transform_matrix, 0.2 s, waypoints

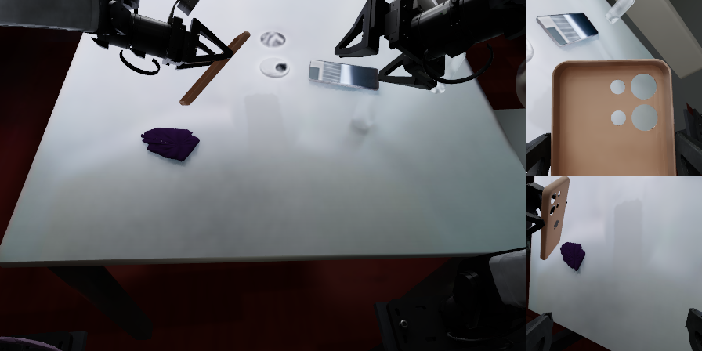R 319 -202 228, 42 52 -75, 5 -83 -55, 88. L 451 4 141, -2 -94 -34, -69 -23 69, 79. Camera -88 3 566, 55 -10 -83, -10 -99 5
right matrix: 0.907 0.045 0.418 0.319 -0.197 -0.832 0.518 -0.202 0.372 -0.552 -0.746 0.228; gripper: 0.088
left matrix: 0.725 -0.689 -0.019 0.451 -0.246 -0.232 -0.941 0.004 0.644 0.687 -0.338 0.141; gripper: 0.079

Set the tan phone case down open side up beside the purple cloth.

right matrix: 0.900 0.014 0.435 0.304 -0.130 -0.945 0.300 -0.220 0.416 -0.327 -0.849 0.240; gripper: 0.090
left matrix: 0.600 -0.789 -0.131 0.440 -0.443 -0.191 -0.876 0.020 0.666 0.584 -0.464 0.114; gripper: 0.074
